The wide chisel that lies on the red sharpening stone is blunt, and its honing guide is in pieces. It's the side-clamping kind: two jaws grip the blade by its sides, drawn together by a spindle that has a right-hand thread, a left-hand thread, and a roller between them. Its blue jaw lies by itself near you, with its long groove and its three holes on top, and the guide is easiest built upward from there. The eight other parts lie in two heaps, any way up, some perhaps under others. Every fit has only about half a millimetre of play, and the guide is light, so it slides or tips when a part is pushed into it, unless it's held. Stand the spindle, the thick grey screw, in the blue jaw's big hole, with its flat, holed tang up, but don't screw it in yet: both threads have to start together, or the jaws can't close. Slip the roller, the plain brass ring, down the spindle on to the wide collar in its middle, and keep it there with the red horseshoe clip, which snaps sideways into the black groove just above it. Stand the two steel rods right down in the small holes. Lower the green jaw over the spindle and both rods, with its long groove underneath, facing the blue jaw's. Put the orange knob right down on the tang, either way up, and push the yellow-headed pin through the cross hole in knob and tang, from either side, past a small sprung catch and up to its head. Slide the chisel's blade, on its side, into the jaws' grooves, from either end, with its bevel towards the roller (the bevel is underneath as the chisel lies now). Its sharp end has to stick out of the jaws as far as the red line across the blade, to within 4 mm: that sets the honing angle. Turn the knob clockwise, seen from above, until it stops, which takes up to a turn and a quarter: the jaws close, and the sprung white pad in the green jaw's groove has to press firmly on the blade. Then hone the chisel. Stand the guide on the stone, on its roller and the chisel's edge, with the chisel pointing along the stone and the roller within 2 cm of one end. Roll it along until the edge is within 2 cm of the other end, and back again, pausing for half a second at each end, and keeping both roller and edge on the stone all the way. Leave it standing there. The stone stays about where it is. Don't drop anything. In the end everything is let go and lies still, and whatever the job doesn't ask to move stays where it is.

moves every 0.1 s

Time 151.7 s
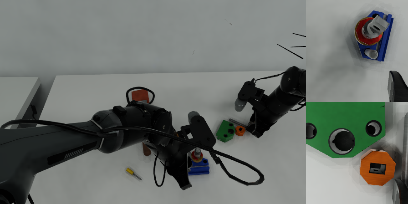C547 R565645351479597515556500583007 L512629314534594510527500404015

R500501498
hold
hold
hold
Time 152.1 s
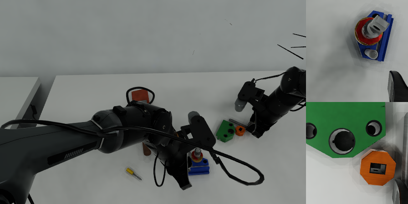C547 R565645350479597515556499583007 L512629314534594510527500404015

hold
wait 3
R502485497499501500494
R503469495499502500494
R506465488500510500494
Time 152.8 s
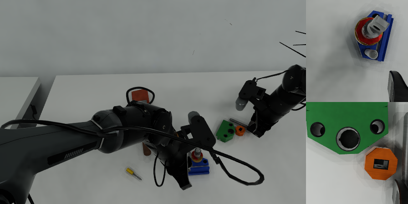C547 R564641349479597514558501582007 L512629314534594510527500404015

R509467483501518500494
R511480478501523500494
R513489477501525500494
R512493478502525500494
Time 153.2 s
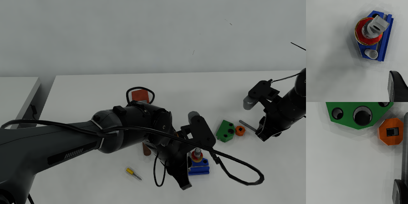C547 R567636339482597516575503566007 L512629314534594510527500404015

R512493479503526500494
R512494480503526500494
R512495480503526500494
R509503486503521500494
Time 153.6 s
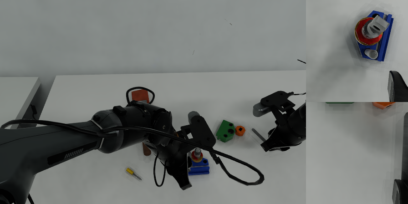C547 R570637329488597519590503543007 L512629314534594510527500404015

R507508492503515500494
R505510498504510500494
R504508500504507499494
R503506502503506499494
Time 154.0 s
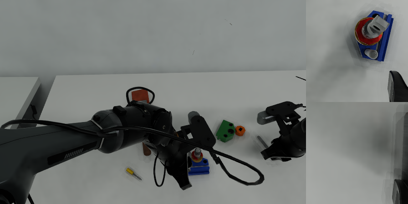C547 R572641326490597522595502531007 L512629314534594510527500404015

R502505502503505500494
R501505504502503500494
R501507505
R500507506
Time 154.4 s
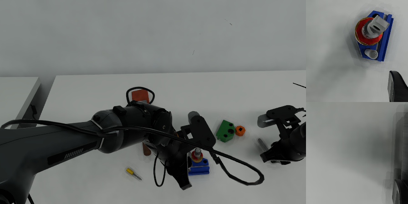C547 R572643325491597522596502529007 L512629314534594510527500404015

R500507505
R499504505
R499501506
R499500505
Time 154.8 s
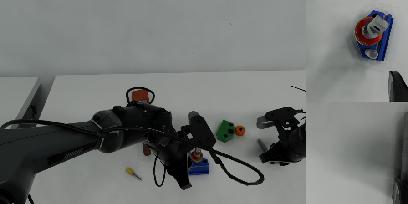C547 R572645325492597523596502528007 L512629314534594510527500404015

R499500504
R499500504
R499500504
R500500504
R500500503
R500500503
R500500503501501500514
R500500503501501500511
R500500503501501500508
